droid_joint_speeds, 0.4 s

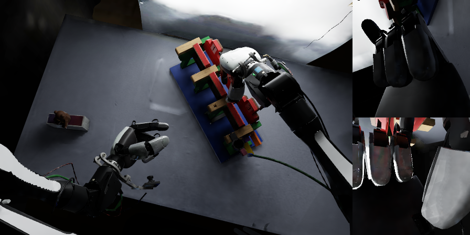R joints 4 -80 78 -14 -38 -40, 486 -25 191, -44 46 -77, -88 -40 26, 45, tips 43 108 72, 47 37 78, 26 78 11, 41 75 -2, 54 74 -18. L joints 69 -37 12 -55 -67 -21, 305 111 250, 69 -48 54, 69 21 -70, 39, tips 39 -103 77, 40 -38 79, 23 -72 15, 36 -75 1, 52 -72 -12. Camera 174 47 985, 24 6 -97, 25 -97 0

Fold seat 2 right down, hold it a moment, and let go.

[0.00, 0.00, 0.00, 0.00, 0.00, 0.00, 0.46, 0.000, 0.000, 0.000, 0.000, 0.000, 0.000, 0.000, 0.000, 0.000, 0.000, 0.000, 0.000, 0.000, 0.000, 0.000, 0.28, 0.32, -0.03, -0.02, 0.02, 0.34, 0.52, 0.000, 0.000, 0.000, 0.000, 0.000, 0.000, 0.000, 0.000, 0.000, 0.000, 0.000, 0.000, 0.000, 0.000, 0.000]
